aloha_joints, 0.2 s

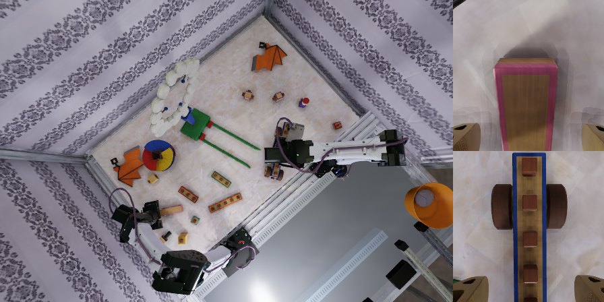R joints 50 88 64 -74 22 108, 196 -168 110, 21 -34 -92, -83 -56 2, 55. L joints 28 114 77 -52 0 -36, 327 464 19, 1 2 -100, 88 -47 0, 66. Camera 259 98 950, 9 -6 -99, -65 -76 -1
[0.485, 1.995, 1.352, -0.912, 0.000, -0.622, 0.69, 0.865, 1.529, 1.125, -1.292, 0.389, 1.877, 0.57]

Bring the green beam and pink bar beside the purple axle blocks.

[0.476, 1.992, 1.327, -0.912, -0.004, -0.631, 0.68, 0.865, 1.529, 1.125, -1.292, 0.389, 1.877, 0.58]
